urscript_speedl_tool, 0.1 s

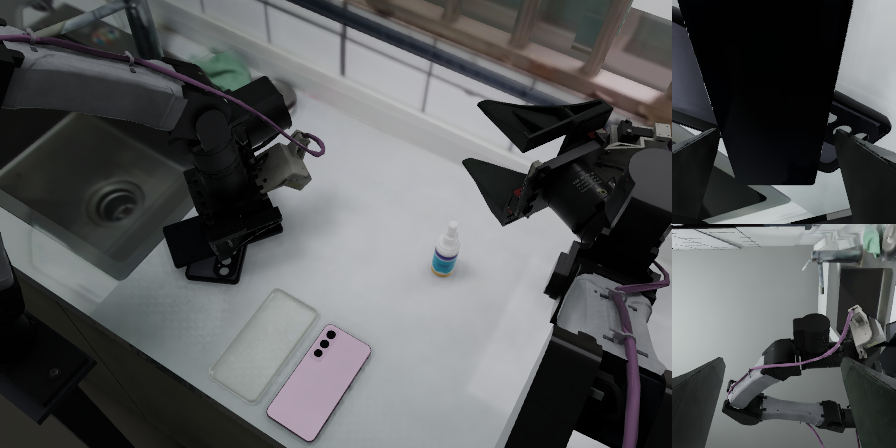R 162 506 470, -47 0 88, -1 100 -1, 87. L -169 745 515, 9 100 4, 39 0 -92, 86. Camera 769, 0 82 57, 100 0 0

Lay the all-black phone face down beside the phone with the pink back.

speedl(in_tool([0.000, 0.000, 0.000, 0.00, 0.00, 0.00]), a=5) # right
rq_move(0) # right
speedl(in_tool([0.000, 0.000, 0.000, 0.00, 0.00, 0.00]), a=5) # left
rq_move(12) # left
